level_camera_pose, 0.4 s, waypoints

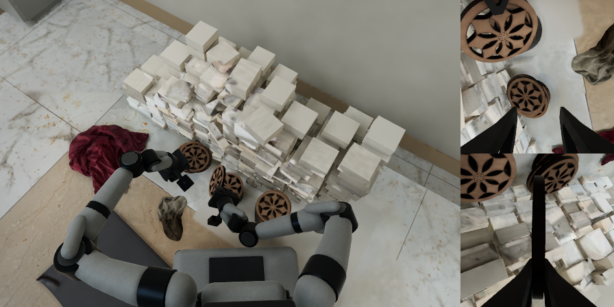R -24 1118 355, -20 60 78, -89 -44 11, 9. L -157 1036 389, 30 95 5, -75 26 -61, 40. Camera 1382, 1 91 41, 100 -1 0
R494780339480560578411456511009 L461759347530595505425526439040

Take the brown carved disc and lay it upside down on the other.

R492777338475555579406468493000
